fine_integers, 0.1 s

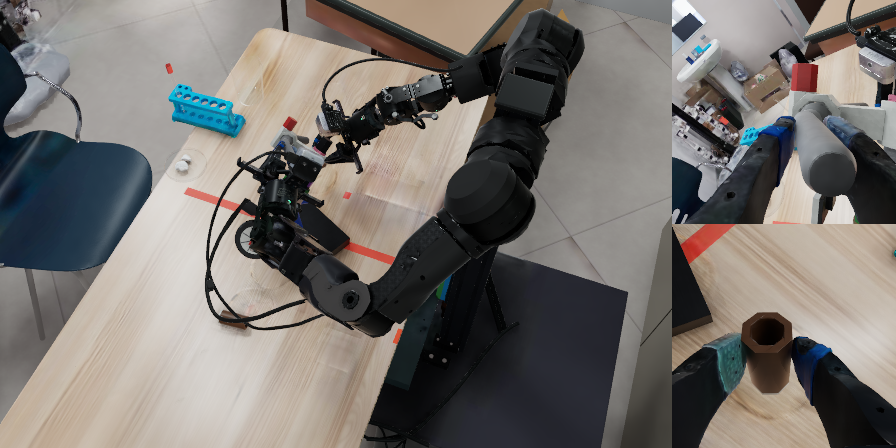R 370 -113 98, 67 37 -65, 62 -76 21, 25. L 362 31 283, 33 -94 -8, -78 -22 -59, 15. Camera -20 739 1240, 21 -52 -83, -93 -38 0
36989,-11310,9762,-25588,-10496,-12757,2475,36215,3091,28253,12263,-16485,18091,1458

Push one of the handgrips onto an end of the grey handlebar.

37420,-11256,12680,-24767,-13788,-10912,0,36221,3095,28256,12265,-16485,18093,0
